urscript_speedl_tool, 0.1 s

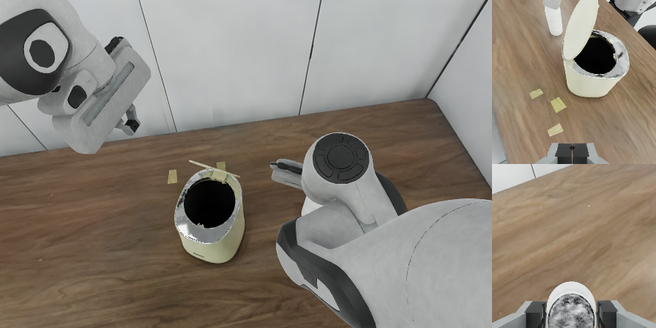R 154 619 330, 13 93 34, 94 0 -35, 37. L -212 488 394, 32 94 -11, -34 0 -94, 0. Camera 752, 0 84 54, 100 0 0

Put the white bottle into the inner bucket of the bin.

speedl(in_tool([0.028, -0.001, -0.075, 0.00, 0.00, 0.00]), a=5) # right
rq_move(174) # right
speedl(in_tool([0.000, 0.000, 0.000, 0.00, 0.00, 0.00]), a=5) # left
rq_move(255) # left
